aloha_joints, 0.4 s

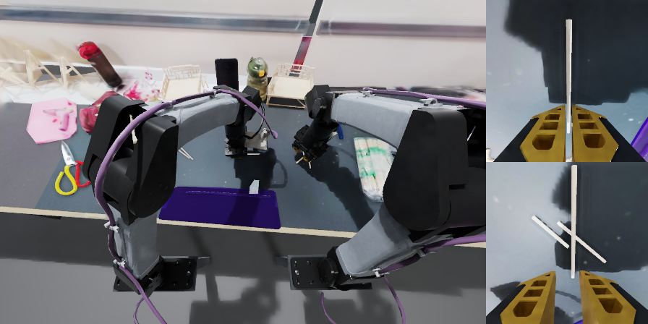R joints 3 108 72 -50 0 55, 349 -208 38, 7 1 -100, -78 -63 -6, 23. L joints -31 122 92 -57 0 59, 355 16 35, 5 -2 -100, -100 1 -5, 2. Camera 50 -1 563, 46 0 -89, -1 -100 0
[-0.545, 2.136, 1.612, -0.998, -0.004, 1.030, 0.03, 0.060, 1.886, 1.251, -0.872, -0.006, 0.953, 0.25]

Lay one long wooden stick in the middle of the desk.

[-0.547, 2.204, 1.625, -1.004, 0.000, 1.023, 0.00, 0.054, 1.934, 1.266, -0.876, 0.000, 0.937, 0.25]
